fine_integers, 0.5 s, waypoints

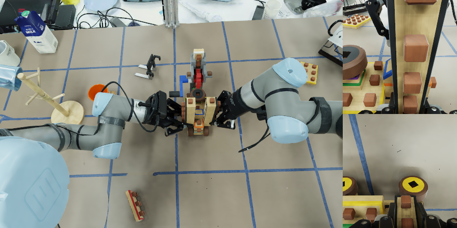R 481 -135 90, 1 50 -87, -100 1 0, 31. L 483 -49 75, 1 -87 -50, -100 0 -1, 32. Camera 177 -20 802, 42 4 -91, -2 -100 -5
48128,-13471,8955,-19148,19365,5126,3146,48259,-4928,7535,15863,-15858,9217,3229

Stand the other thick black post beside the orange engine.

48101,-13427,8961,-19148,19365,5126,0,48242,-4881,7538,15840,-15862,9217,4603
